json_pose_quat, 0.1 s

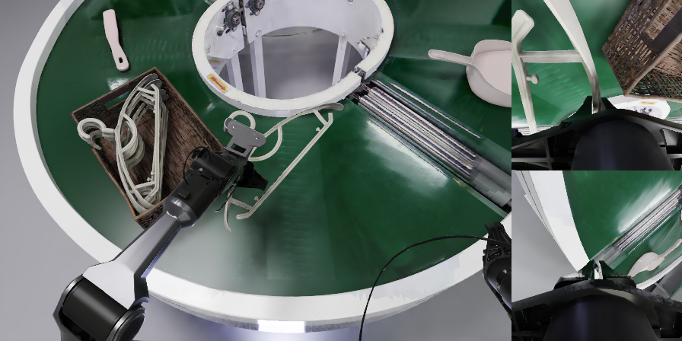R 199 -363 183, 60 -17 -78, 79 27 55, 5. L 398 100 166, 58 -5 -81, 39 89 23, 10. Camera 3 10 879, 48 7 -87, 1 -100 -7
{"right": {"position": [0.199, -0.363, 0.183], "rotation": [0.308, 0.592, 0.734, 0.129], "gripper": 0.005}, "left": {"position": [0.398, 0.100, 0.166], "rotation": [0.305, 0.228, 0.924, 0.047], "gripper": 0.010}}

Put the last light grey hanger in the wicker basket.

{"right": {"position": [0.203, -0.366, 0.189], "rotation": [0.317, 0.592, 0.730, 0.126], "gripper": 0.006}, "left": {"position": [0.411, 0.150, 0.176], "rotation": [0.310, 0.173, 0.931, 0.090], "gripper": 0.000}}
